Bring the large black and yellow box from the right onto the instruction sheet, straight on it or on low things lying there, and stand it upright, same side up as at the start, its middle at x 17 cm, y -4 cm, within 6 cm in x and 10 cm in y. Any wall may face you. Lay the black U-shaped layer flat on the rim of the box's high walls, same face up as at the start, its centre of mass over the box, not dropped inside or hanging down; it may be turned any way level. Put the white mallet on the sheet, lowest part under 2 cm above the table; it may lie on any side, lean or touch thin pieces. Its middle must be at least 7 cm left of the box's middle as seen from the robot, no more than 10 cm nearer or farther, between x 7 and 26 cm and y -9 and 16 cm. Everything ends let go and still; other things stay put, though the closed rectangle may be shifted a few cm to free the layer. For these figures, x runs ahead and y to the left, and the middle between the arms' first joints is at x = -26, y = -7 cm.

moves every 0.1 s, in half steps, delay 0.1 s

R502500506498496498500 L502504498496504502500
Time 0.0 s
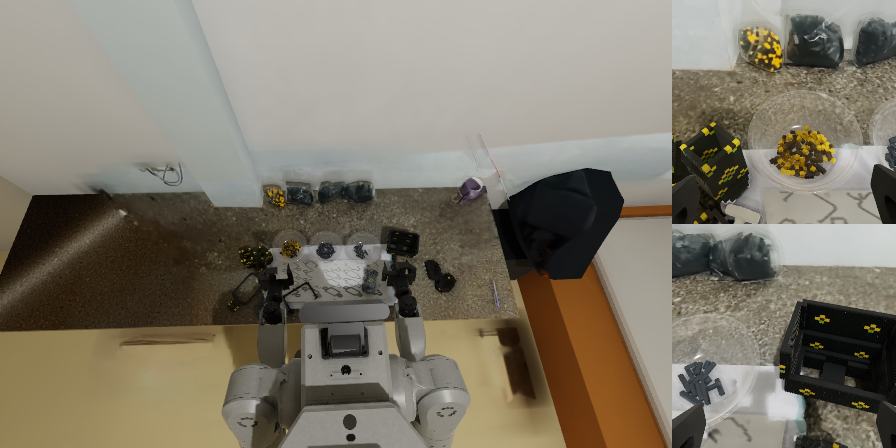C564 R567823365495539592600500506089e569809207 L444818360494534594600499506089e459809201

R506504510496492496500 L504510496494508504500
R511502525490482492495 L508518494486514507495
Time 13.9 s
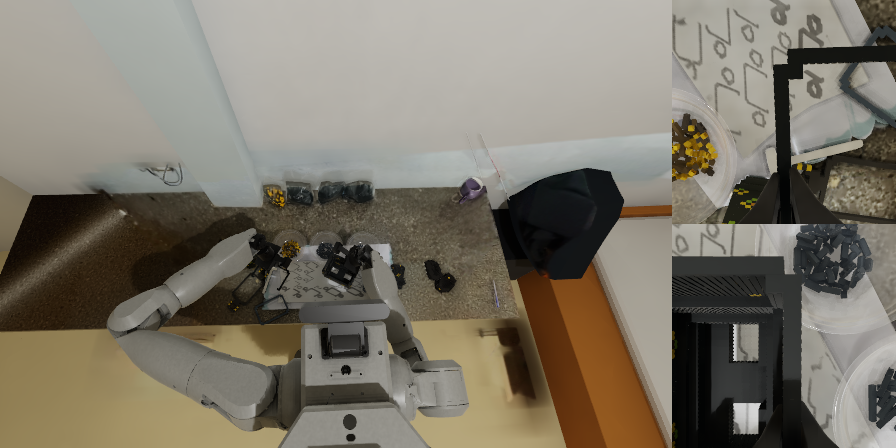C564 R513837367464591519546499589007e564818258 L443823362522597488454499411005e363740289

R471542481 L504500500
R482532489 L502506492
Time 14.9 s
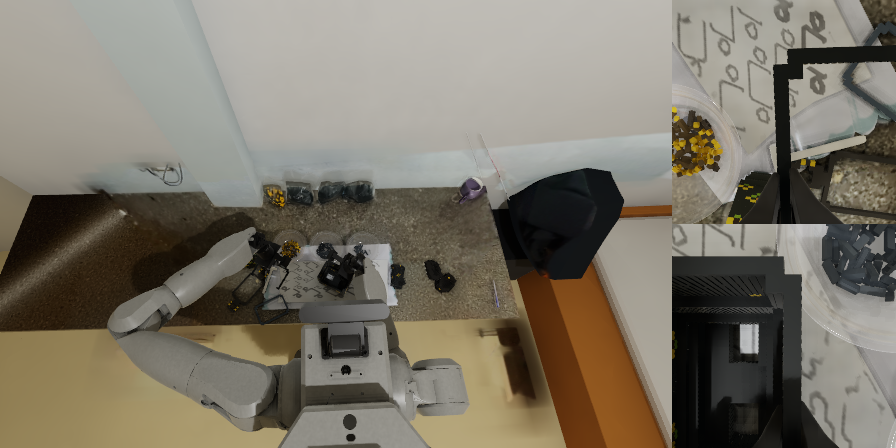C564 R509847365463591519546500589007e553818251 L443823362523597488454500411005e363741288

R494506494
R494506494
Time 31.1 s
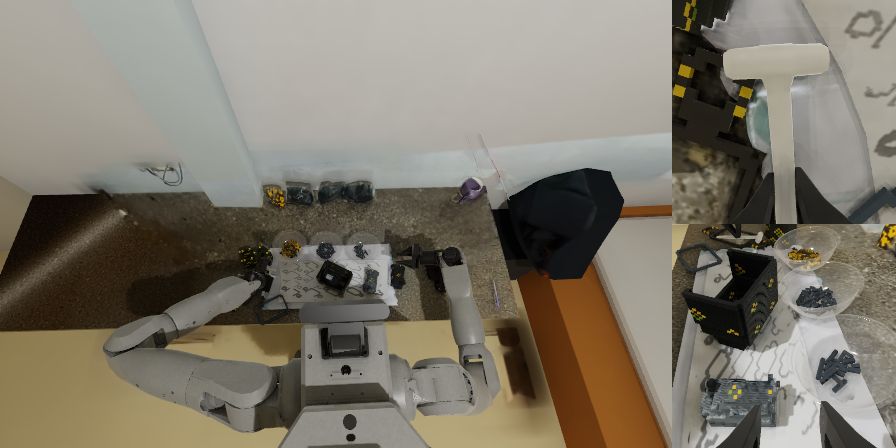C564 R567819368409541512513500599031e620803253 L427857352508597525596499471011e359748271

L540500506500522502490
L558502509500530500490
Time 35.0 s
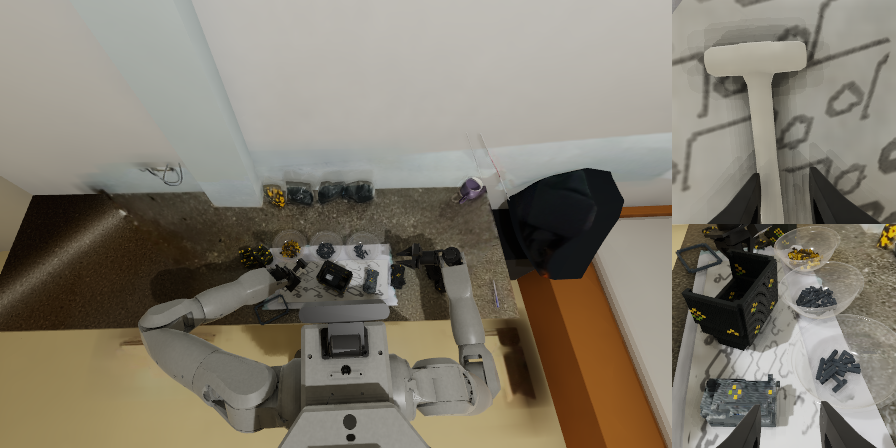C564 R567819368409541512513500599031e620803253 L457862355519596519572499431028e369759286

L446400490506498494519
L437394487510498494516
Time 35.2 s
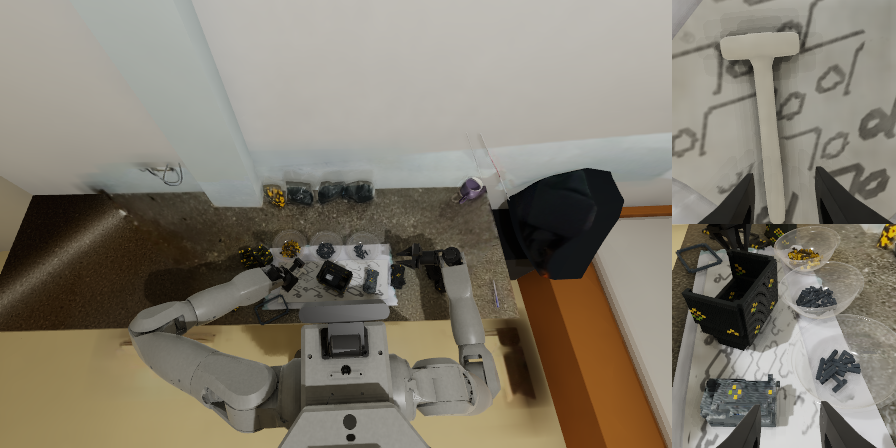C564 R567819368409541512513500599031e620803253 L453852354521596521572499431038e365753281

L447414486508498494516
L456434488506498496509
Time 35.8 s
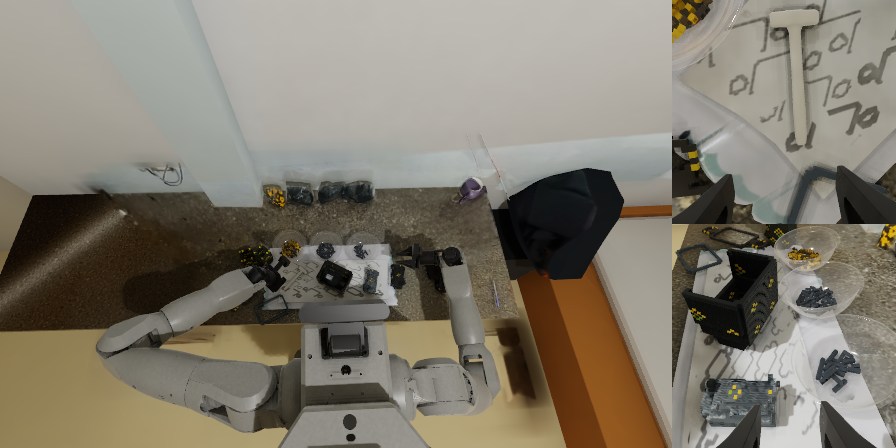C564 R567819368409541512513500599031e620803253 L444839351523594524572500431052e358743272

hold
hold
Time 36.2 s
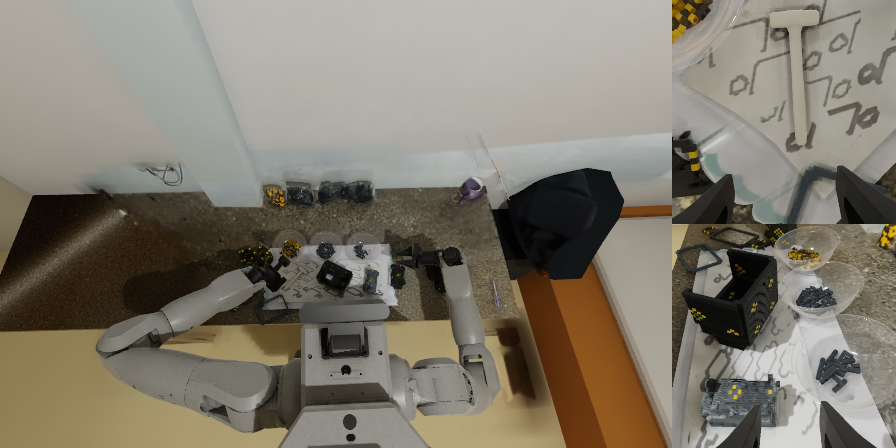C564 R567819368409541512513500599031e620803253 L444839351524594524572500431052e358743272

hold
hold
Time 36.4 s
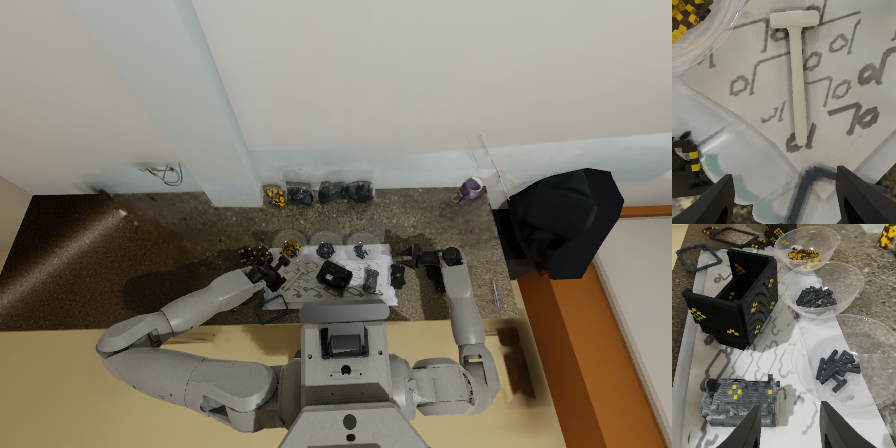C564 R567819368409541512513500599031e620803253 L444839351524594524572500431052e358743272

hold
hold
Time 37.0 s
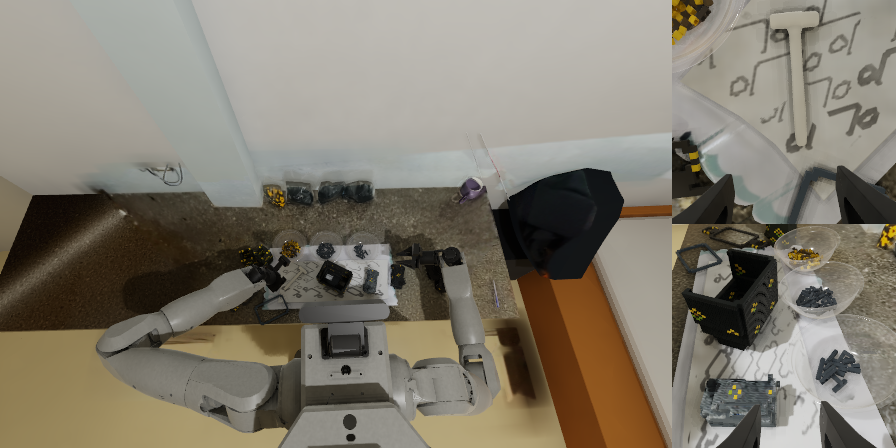C564 R567819368409541512513500599031e620803253 L444839352524594524572500431052e358743272

done
